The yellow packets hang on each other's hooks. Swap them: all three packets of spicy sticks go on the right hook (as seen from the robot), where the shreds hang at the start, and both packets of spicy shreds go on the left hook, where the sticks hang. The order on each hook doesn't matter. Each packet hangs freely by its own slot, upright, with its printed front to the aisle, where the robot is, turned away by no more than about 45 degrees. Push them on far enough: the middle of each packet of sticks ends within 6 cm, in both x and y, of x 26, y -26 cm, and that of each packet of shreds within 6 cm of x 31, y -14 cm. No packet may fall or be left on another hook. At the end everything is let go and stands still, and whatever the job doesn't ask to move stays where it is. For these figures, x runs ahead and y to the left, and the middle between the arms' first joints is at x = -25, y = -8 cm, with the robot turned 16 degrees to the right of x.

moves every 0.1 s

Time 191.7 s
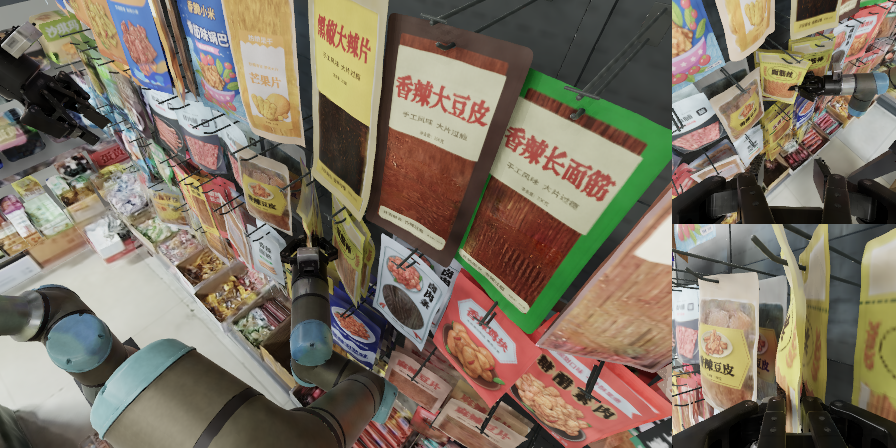C547 R487668402495511599600498506011 L396598397560580505509500400050

R504500503
hold
hold
hold
hold
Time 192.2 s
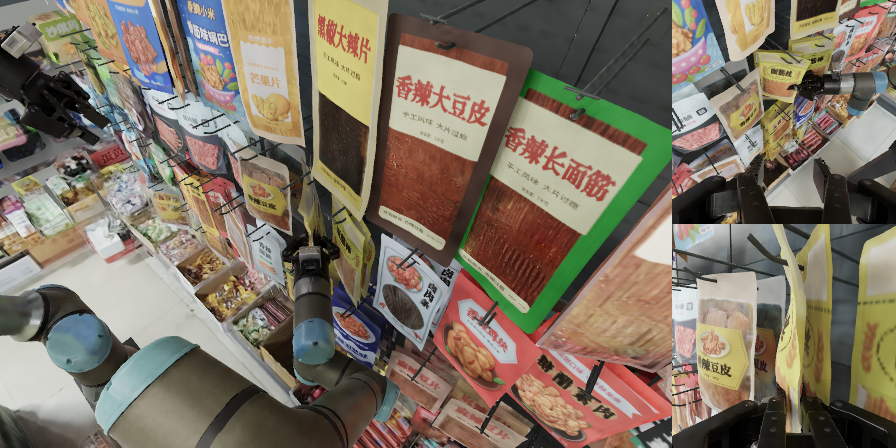C547 R487668403495510599600497506011 L396598397560580505509500400050

R500500500500500500514
R500500500500500500514
R500500500500500500514
R500500500500500500507
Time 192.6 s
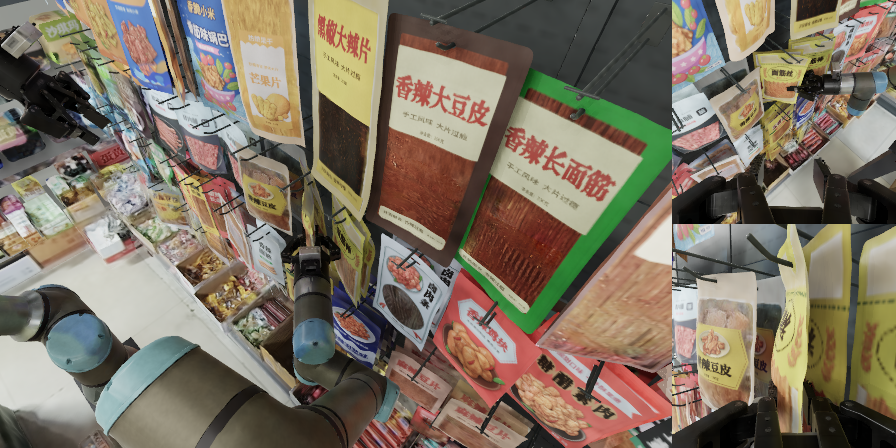C547 R487668403495510599600497506025 L396598397560580505509500400050

hold
hold
hold
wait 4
R501500488
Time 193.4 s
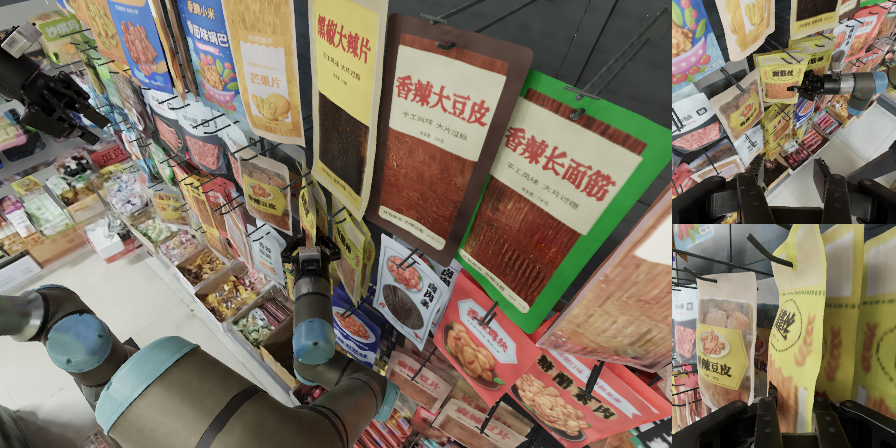C547 R487668402495510599600498506025 L396598397560580505509500400050

R502500475
R502499461
R502499456
R503499453
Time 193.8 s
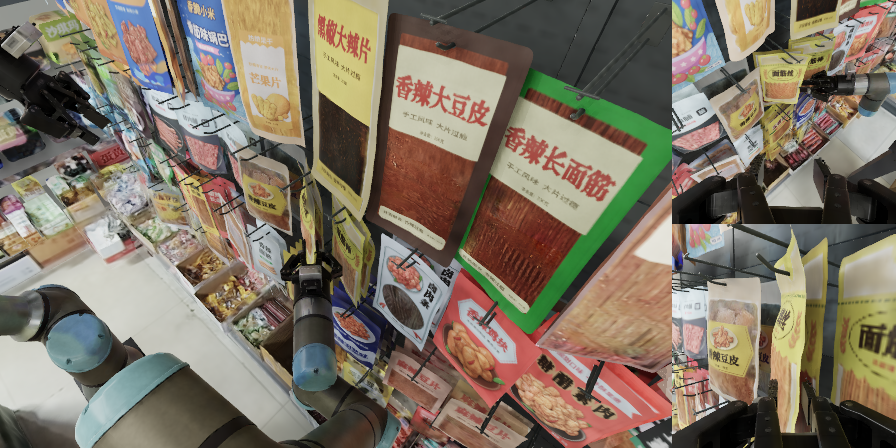C547 R488668389495511599600498506025 L396598397560580505509500400050

R503499453
R504494464501509500540
R504490475501517500540
R504486490501523500540
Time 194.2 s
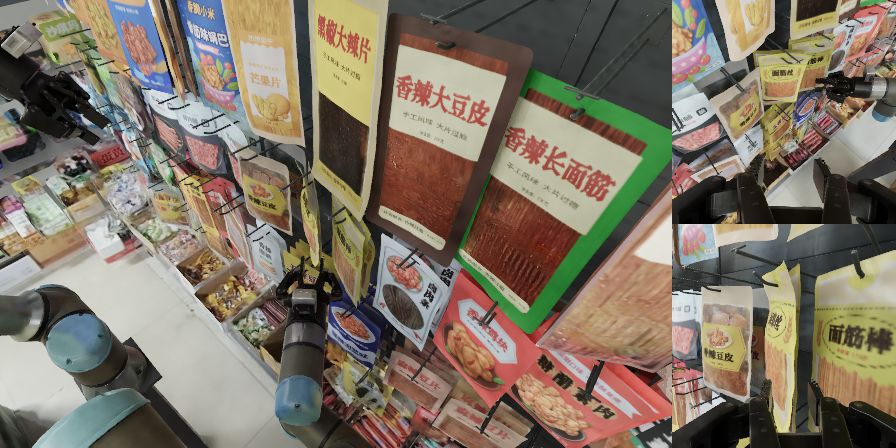C547 R490666377508510599600498492043 L396598397560580505509500400050

R503487496501522500528
R503486500502522500516
R503487500502522500500
R503487500501522500500
